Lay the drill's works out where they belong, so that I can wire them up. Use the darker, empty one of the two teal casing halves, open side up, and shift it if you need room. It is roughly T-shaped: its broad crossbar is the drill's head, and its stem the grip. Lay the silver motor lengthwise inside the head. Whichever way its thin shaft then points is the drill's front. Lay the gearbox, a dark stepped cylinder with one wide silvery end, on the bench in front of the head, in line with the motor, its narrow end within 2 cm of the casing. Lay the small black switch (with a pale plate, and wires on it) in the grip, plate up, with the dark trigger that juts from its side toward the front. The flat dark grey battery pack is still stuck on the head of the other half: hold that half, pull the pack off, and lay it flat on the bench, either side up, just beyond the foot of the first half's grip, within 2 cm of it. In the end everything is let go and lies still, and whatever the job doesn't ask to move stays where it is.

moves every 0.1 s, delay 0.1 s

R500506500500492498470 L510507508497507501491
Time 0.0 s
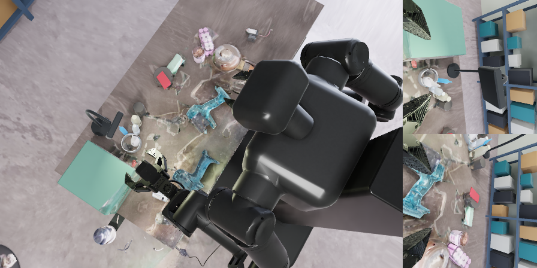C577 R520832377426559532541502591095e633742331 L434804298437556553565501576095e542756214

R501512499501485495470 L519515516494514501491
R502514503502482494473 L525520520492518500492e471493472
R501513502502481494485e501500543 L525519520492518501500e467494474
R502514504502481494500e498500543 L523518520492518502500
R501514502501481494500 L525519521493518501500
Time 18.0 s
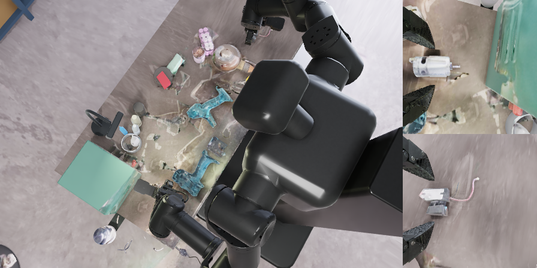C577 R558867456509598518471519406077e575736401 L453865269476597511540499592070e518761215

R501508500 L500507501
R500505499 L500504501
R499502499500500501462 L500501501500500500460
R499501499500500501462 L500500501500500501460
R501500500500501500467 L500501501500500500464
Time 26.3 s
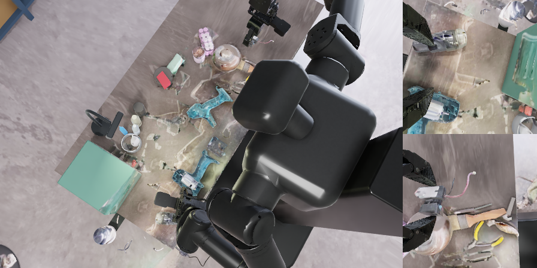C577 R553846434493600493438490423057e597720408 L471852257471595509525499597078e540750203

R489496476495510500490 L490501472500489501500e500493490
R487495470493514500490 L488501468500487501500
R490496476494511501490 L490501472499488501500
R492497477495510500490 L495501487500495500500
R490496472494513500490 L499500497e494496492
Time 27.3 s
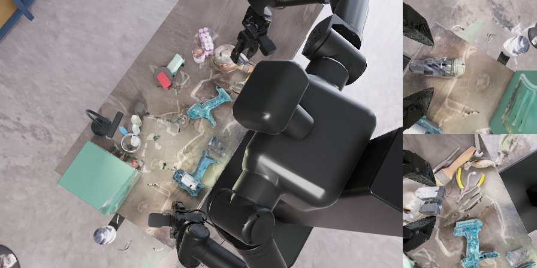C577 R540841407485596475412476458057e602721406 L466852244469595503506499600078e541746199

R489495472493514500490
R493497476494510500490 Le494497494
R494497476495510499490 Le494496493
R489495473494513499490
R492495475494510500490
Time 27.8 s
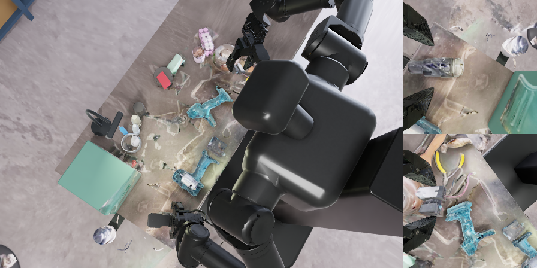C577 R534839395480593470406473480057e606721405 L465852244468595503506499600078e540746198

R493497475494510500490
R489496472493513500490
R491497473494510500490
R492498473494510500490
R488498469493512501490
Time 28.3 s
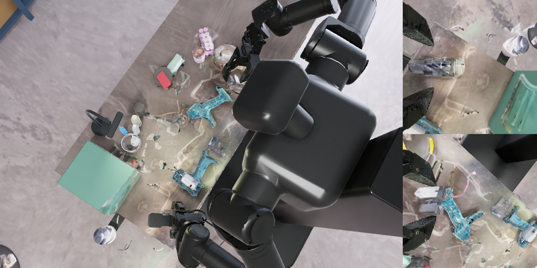C577 R529837382473590465404472502057e609722403 L466852244469595503506499600078e540746198

R489499470494510501490
R490500469496509499490
R487501468498509497490
R488500465497507497490
R488501464498506497490 Le496498496
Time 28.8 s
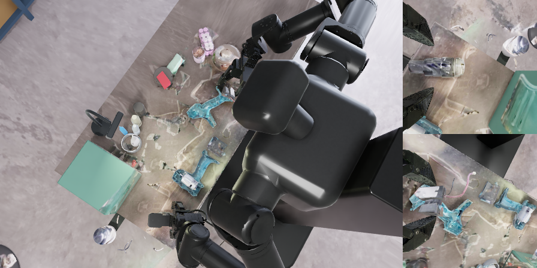C577 R524838370469588464405474519057e611725400 L466852244469595503506499600078e539745198

R488504465499506496490 Le496498496
R487504460499506497490
R487505461499506497490
R487505459498505496490
R486506460499506496490
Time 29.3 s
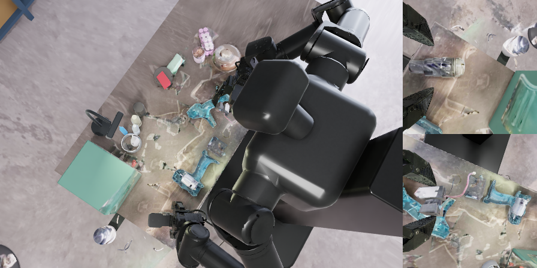C577 R518840352471590468407481531057e608737393 L466852244469595503506499600078e539745197

R489502473499504499490
R490502471498503499490
R490506471500505496490
R486507460499506496490
R488503472499504498490
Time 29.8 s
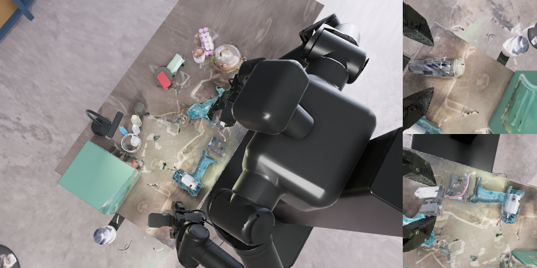C577 R513843338474592471409487540057e603748383 L466852244469595503506499600078e538745197

R490504474499504498490
R489506472500505497490
R487506461499505496490
R490504473499503497490
R490504474500504498490
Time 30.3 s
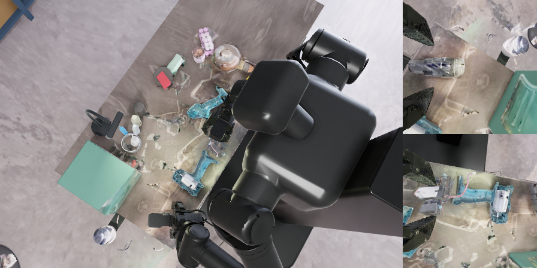C577 R508846324477593472412492547057e595758371 L466852244469595503506499600078e538745197

R489507473501506497490
R487506460499506496490
R489503474499504498490
R490504475499503498490
R491508477500505496490
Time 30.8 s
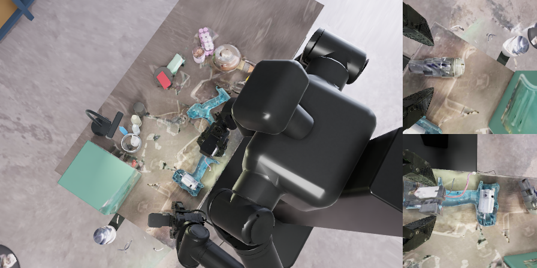C577 R503849311479594474416496554057e586763359 L466852244469595503506499600078e538745197

R490506472500505497490
R490504478500504498490
R495503487
R497507494
R499510498
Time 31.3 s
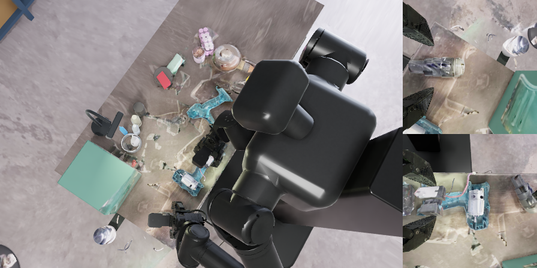C577 R500852302482595475419500559057e580765350 L466852244469595503506499600078e538745197

R499511498
R499509499e494500502
R500508499e494500503
R499507502
R500508501
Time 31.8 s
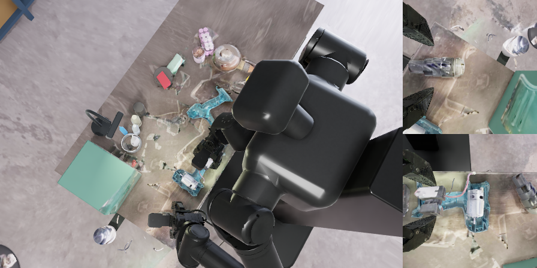C577 R499856301481595475420500559057e578765349 L466852244469595503506499600078e538745197

R500508500
R499504499
R499502500
hold
hold
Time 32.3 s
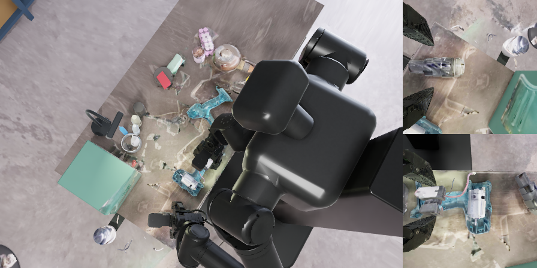C577 R499858301482595475419500559057e578766349 L466852244469595503506499600078e538745197

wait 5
R500504501 L496511500
R500507502 L493520500
R500507503 L491519502500501501500
R500507501 L491515503
R500506500 L493513502
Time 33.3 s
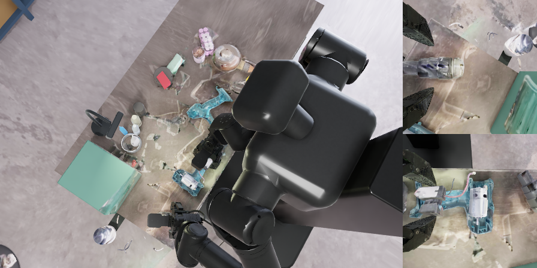C577 R499860301482595475420500559057e577766349 L464859243469595503506499600078e536747198

R500505500e495499504 L494511502
R500504500e494499506 L495507502
R499503503 L495506502
R501504504 L495506502
R502504502 L495506502
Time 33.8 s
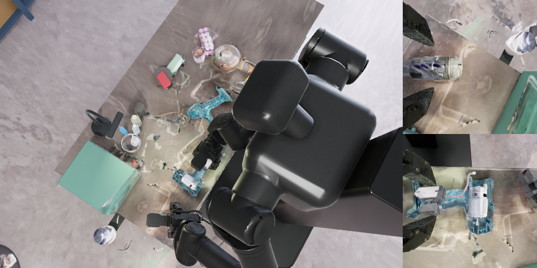C577 R499862301481595475420500560057e576765349 L463864243469595503506499600078e534750200

R501505502 L496506502
R501505501 L496506502
R501503501 L496505502
R500500500500500500514e496499504 L497502503500500500460
R500500500500500500510e496499505 L497500503500500500460
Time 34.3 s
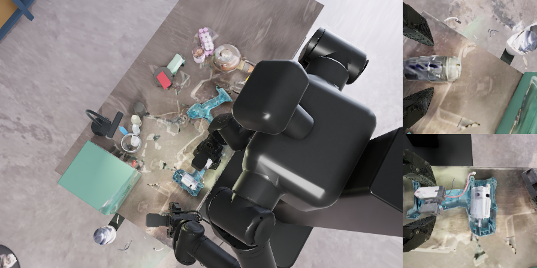C577 R499864301482595475420500560057e576765349 L462866243469595502506500600076e532751201

R499500503501500500508 L498499502500500500465
R500500503 L498500501500500500483
L499500501500500501486
L498500501500500501486
L499500501500500500486
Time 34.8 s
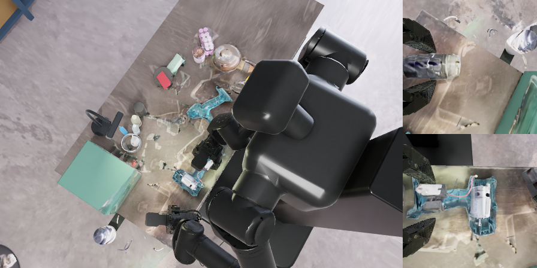C577 R499864302482595476420500560066e575765350 L461866244469595502506500600053e532751202

hold
hold
hold
hold
R500488500 L499479502500505500490
R500475500 L499459503500510500490
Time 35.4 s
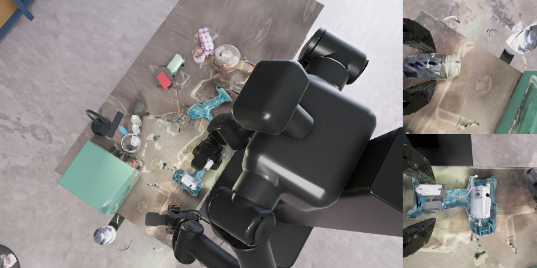C577 R499863302482595476420500560066e575765351 L462866244469595503508500600053e532751201

R499470502 L493461514500512502490
R500472505 L493476525500512501490
R501482505 L496488525501508500490
R503487514499501501500 L491493528501507501490
R507489524499503501500 L492497532500507501490
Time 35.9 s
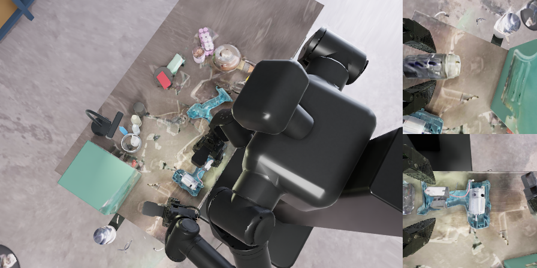C577 R500851303481595475420500560066e577764356 L461854253470595508524499597053e527749197

R510490531499505501500 L491497539500508501490
R512490531498505501500 L490497539500508501490
R512490534498505501500 L490498540501509501490
R512490535498505501500 L490498539501508501490
R512490534498505501500 L490498538501508501490
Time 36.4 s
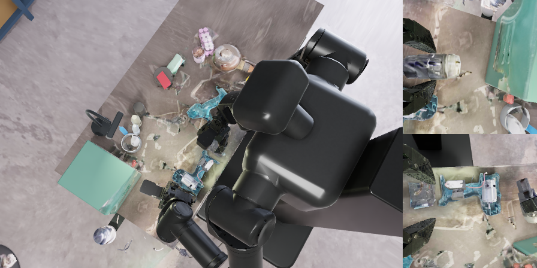C577 R504846318477594474425500566066e587762365 L458854270472595512538499593053e519755205

R513490535499505501500 L490497540501509501490
R513491535499505501500 L490497539500509501490e484513525
R508495521499503500500 L490497539500508501490e485512527
R504500509 L491497541501508501490
L491497540501508501490
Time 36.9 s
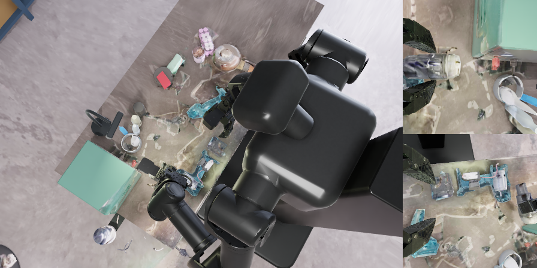C577 R508842332474593474429500571066e598757372 L456854288474595516551500586053e511761216

L491498539501508501490
L490499540501509501490
L491499534501508501490
L493507524501505501490
L495514514
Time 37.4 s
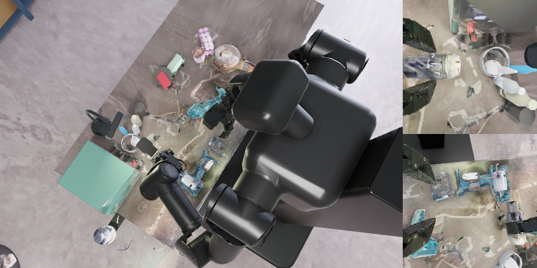C577 R508842332474593474429500571066e598757372 L453855305476595520562499578053e502763227

L498515508
L498512506
L497510503
L498508502
L498506502
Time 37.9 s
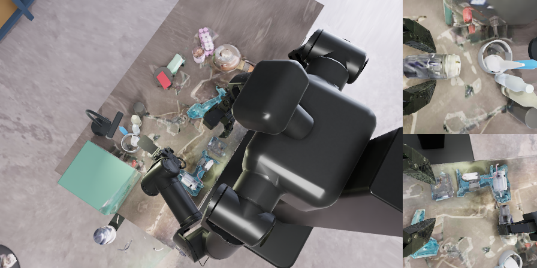C577 R508842332474593474429500571066e598757372 L452862307477595520563499578053e500764231

L498505503
L498505502
L498505502
L498505502
L498502502
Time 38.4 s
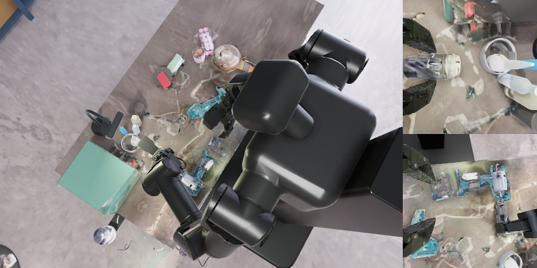C577 R508842332474593474429500571066e598757372 L453865307477595520563499578053e500764232

L498499503
L497498503
L497498503
L498498502
L498498502
L498499502
hold
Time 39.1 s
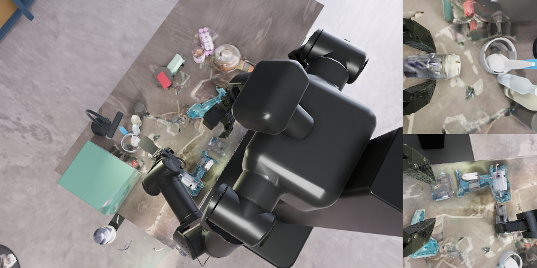C577 R508842332474593474429500571066e598757372 L452866308476595521563499578053e500764232

hold
hold
hold
L500500500500501500514
L500500500500501500510
L500500499499500500507
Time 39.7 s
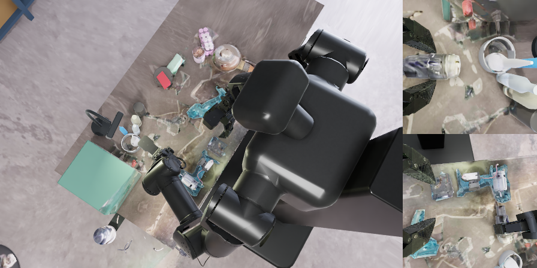C577 R508842332474593474429500571066e598757372 L452866308476595521563499577056e500764233

L501501498
L502501499
hold
hold
L504479496
L507458493
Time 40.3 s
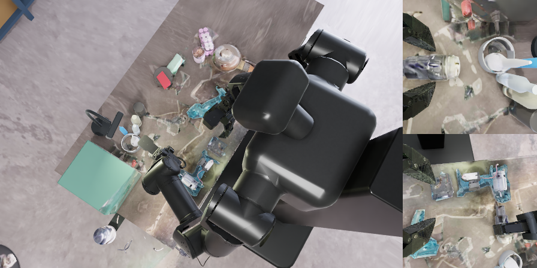C577 R508842332474593474429500571066e598757372 L452866308476595521563499577061e499764233

L507450488
L509453482
L511456474
L511456471
L507475480
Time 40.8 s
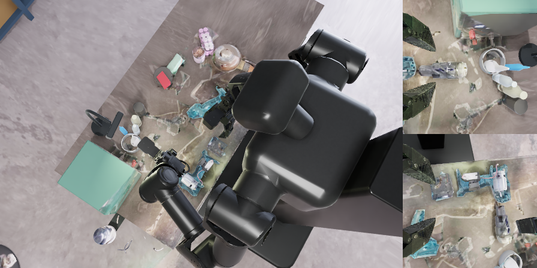C577 R508842332474593474429500571066e598757372 L457841300477595520564499577061e506763223

L502493493e502497491
L502501499e498498495
hold
hold
hold
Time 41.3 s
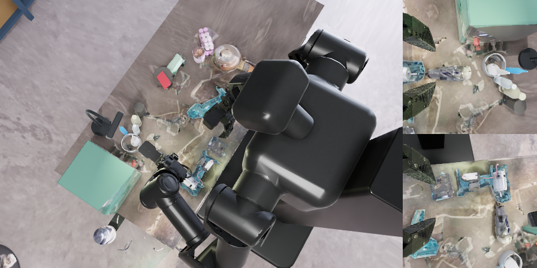C577 R508842332474593474429500571066e598757372 L458837297476595520563499577061e508762219

hold
hold
hold
hold
hold
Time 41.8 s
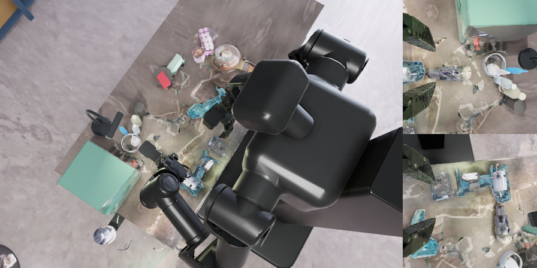C577 R508842332474593474429500571066e598757372 L458837297476595520563499577061e508762219

hold
hold
hold
hold
hold
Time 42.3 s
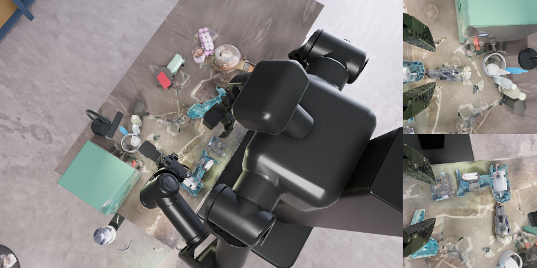C577 R508842332474593474429500571066e598757372 L458837297476595520563499577061e508762219

done
